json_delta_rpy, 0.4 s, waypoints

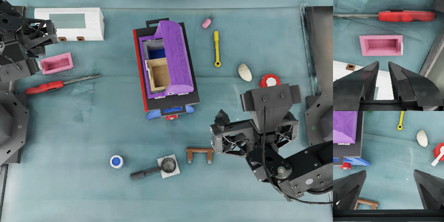R 0 -148 209, 70 13 -71, 18 -98 0, 65. L 164 319 125, 2 -2 -100, -27 96 -3, 12. Camera -155 2 783, 26 0 -97, 1 -100 0

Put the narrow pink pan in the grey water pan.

{"right": {"position": {"x": 0.0, "y": 0.0, "z": 0.1}, "grip": 1.00}, "left": {"position": {"x": 6.8, "y": 33.1, "z": -33.5}, "rotation": {"roll": 1.2, "pitch": 1.1, "yaw": 1.2}, "grip": 0.19}}
